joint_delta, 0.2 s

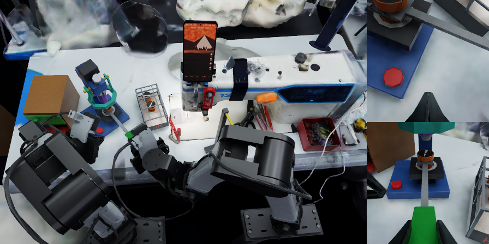R joints 68 113 39 55 31 10, 247 179 80, 78 56 -28, 59 -81 1, 22. L joints 41 89 38 -28 46 64, 270 285 53, 57 -46 -68, -51 -85 14, 0. Camera -105 65 826, 47 -4 -88, -8 -100 0

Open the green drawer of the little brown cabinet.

R500500500500500500478 L605404586260518633500
